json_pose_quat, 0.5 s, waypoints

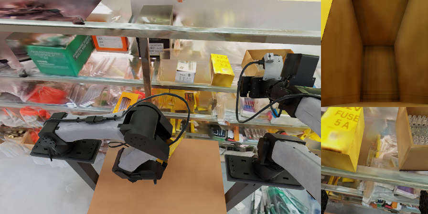R 265 -294 430, 83 15 -54, 17 -99 0, 93. L 108 28 101, 70 -35 -62, -48 -88 -4, 93. Camera -245 -33 851, 65 8 -76, 13 -99 0
{"right": {"position": [0.265, -0.294, 0.430], "rotation": [0.042, -0.873, -0.075, -0.479], "gripper": 0.093}, "left": {"position": [0.108, 0.028, 0.101], "rotation": [0.090, 0.870, -0.229, 0.428], "gripper": 0.093}}

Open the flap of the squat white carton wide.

{"right": {"position": [0.265, -0.293, 0.430], "rotation": [0.042, -0.874, -0.075, -0.479], "gripper": 0.094}, "left": {"position": [0.062, 0.053, 0.115], "rotation": [0.091, 0.871, -0.214, 0.434], "gripper": 0.094}}
